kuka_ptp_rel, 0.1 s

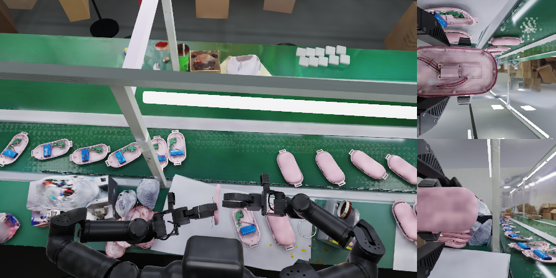R joints -54 -70 81 -111 -139 38 29, 321 -25 176, 0 100 0, 1 0 -100, 108. L joints 109 108 60 -139 136 -8 -25, 284 -20 176, 27 -96 0, 0 0 100, 88. Camera 42 6 1247, 47 3 -88, 7 -100 1

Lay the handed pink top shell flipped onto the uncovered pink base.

R: PTP_REL {A1 0.02, A2 0.43, A3 0.03, A4 -0.15, A5 -0.22, A6 -0.41, A7 -0.49}
L: GRIP(70.8)
